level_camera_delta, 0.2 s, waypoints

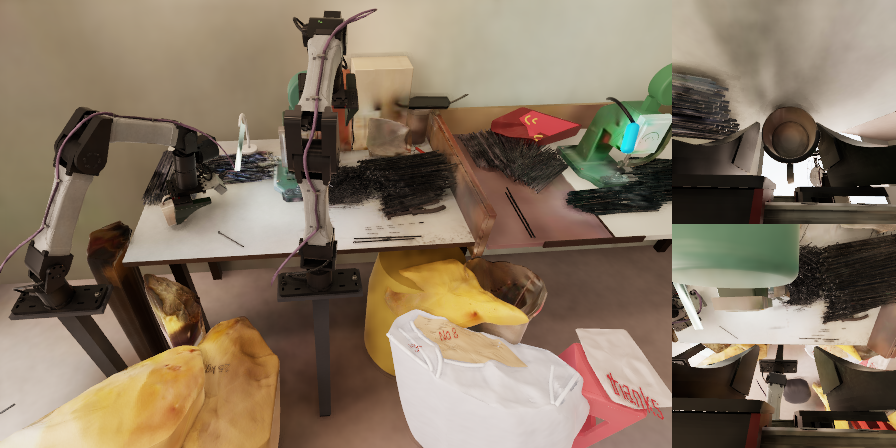R -20 502 922, -5 88 47, 100 1 7, 87. L -468 788 901, -14 99 -7, 46 0 -89, 87. Camera 818, 0 68 73, 100 0 0

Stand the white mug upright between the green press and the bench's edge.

R500500500 L491492490496502507500
